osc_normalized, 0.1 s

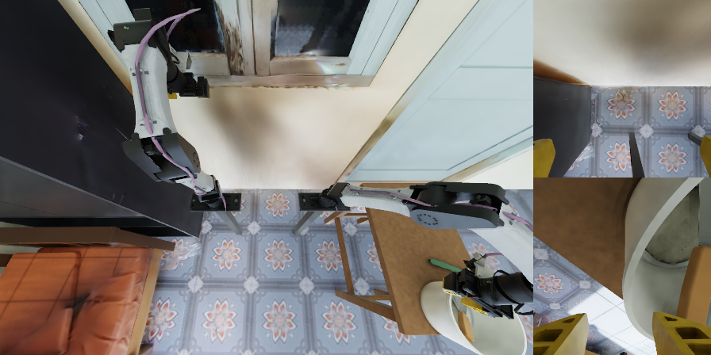R -325 -550 156, -21 7 -98, -62 -78 8, 41. L 274 278 370, 47 0 -88, 2 -100 1, 94. Camera -241 24 770, 45 -1 -89, -1 -100 1

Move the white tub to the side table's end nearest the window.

[-0.005, -0.003, -0.001, -0.004, 0.004, -0.002, 0.16, 0.000, 0.000, 0.000, 0.000, 0.000, 0.000, -1.00]
